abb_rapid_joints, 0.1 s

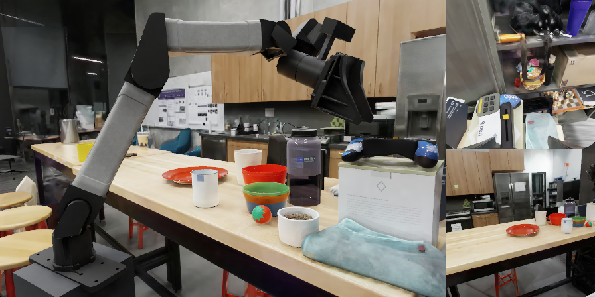R joints -41 120 122 -46 52 37, 310 -428 241, -18 -89 -43, -98 20 -1, 67. Camera -265 -484 263, 84 52 -13, 52 -85 -3
MoveAbsJ [-41.3,120.0,122.3,-45.9,51.7,37.1], vmax, fine, tool0;
g_MoveTo 66.7;

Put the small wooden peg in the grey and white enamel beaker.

MoveAbsJ [-37.0,112.4,119.3,-56.3,54.7,51.4], vmax, fine, tool0;
g_MoveTo 66.4;
